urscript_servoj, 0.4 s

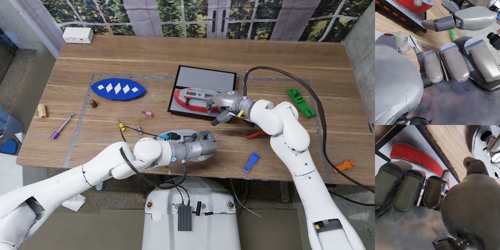R joints -51 -30 -13 -115 -42 6 54, 496 -92 114, -14 22 -96, -99 -11 12, 32, tips -68 -143 227, -67 -186 228, -31 -144 132, -12 -150 120, 3 -158 114. L joints 29 49 60 -128 136 -34 11, 438 -60 99, 91 -19 -38, -20 -98 0, 16, tips -63 152 219, -63 177 220, -29 146 128, -12 151 120, 5 160 111. Camera 121 -9 855, 42 1 -91, 0 -100 -2
servoj([-0.8902, -0.5241, -0.2187, -2.0096, -0.7411, 0.0974, 0.9432]) # right
rq_move(170) # right
set_thumb([-0.068, -0.143, 0.227]) # right
set_index([-0.067, -0.186, 0.228]) # right
set_middle([-0.031, -0.144, 0.132]) # right
set_ring([-0.012, -0.150, 0.120]) # right
set_little([0.003, -0.158, 0.114]) # right
servoj([0.5141, 0.8552, 1.0465, -2.2280, 2.3783, -0.5896, 0.1939]) # left
rq_move(213) # left
set_thumb([-0.063, 0.152, 0.219]) # left
set_index([-0.063, 0.177, 0.220]) # left
set_middle([-0.029, 0.146, 0.128]) # left
set_ring([-0.012, 0.151, 0.120]) # left
set_little([0.005, 0.160, 0.111]) # left

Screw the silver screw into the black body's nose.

rq_move(174) # right
servoj([0.5113, 0.8539, 1.0459, -2.2235, 2.3768, -0.5874, 0.1945]) # left
rq_move(255) # left
set_ring([-0.012, 0.151, 0.121]) # left
